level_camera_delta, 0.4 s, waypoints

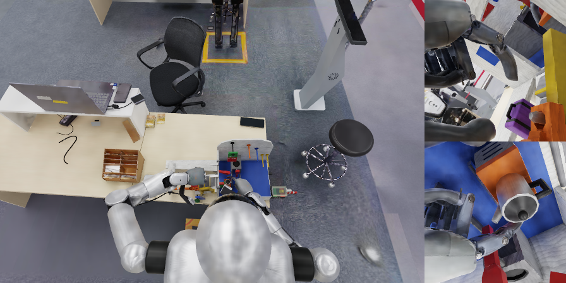R 71 1201 375, -61 79 5, -2 -8 100, 68, tips 51 102 118, 45 188 112, 15 109 55, -1 115 59, -24 114 57. L -84 1181 410, 6 83 55, -100 5 3, 45, tips 43 -116 99, 45 -159 130, 17 -105 64, 1 -110 63, -23 -110 63. Camera 1316, -1 88 47, 100 1 0

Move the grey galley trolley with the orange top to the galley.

R500498503500500500452t498510496i499490503r500500500 L500500500500500500504t500499499i500500500
